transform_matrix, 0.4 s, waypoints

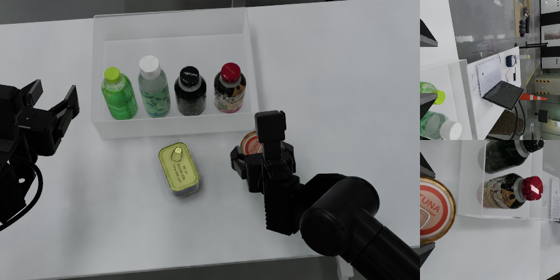R 526 -151 78, 71 4 -70, 7 -100 1, 76. L 590 202 236, 90 -23 -37, -25 -97 1, 56. Camera 156 -32 992, 40 -3 -92, -6 -100 0
right matrix: 0.702 0.066 0.709 0.526 0.055 -0.998 0.039 -0.151 0.710 0.012 -0.704 0.078; gripper: 0.076
left matrix: 0.359 -0.249 0.899 0.590 -0.086 -0.969 -0.234 0.202 0.929 0.007 -0.370 0.236; gripper: 0.056

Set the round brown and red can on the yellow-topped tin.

right matrix: 0.699 0.161 0.697 0.513 0.114 -0.987 0.114 -0.046 0.706 0.000 -0.708 0.083; gripper: 0.060
left matrix: 0.361 -0.248 0.899 0.590 -0.086 -0.969 -0.233 0.202 0.929 0.007 -0.371 0.236
